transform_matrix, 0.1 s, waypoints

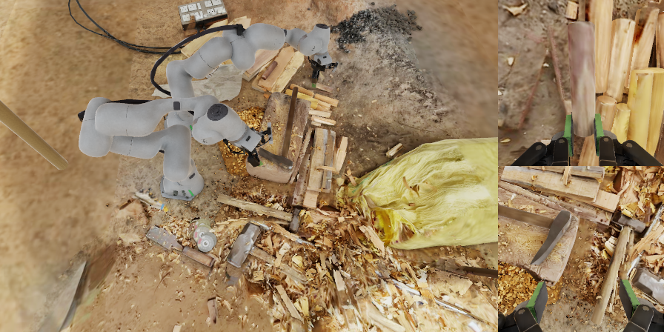R 346 -245 371, 44 0 -90, 3 -100 1, 88. L 727 363 80, 3 -25 -97, -41 -89 21, 26. Camera 260 -875 1524, 3 45 -89, 100 -7 0
right matrix: 0.898 0.029 0.439 0.346 0.032 -0.999 0.000 -0.245 0.439 0.014 -0.899 0.371; gripper: 0.088
left matrix: 0.914 -0.406 0.030 0.727 -0.387 -0.889 -0.245 0.363 0.126 0.213 -0.969 0.080; gripper: 0.026

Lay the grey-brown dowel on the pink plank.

left matrix: 0.912 -0.410 0.030 0.727 -0.392 -0.888 -0.240 0.364 0.126 0.207 -0.970 0.089; gripper: 0.013
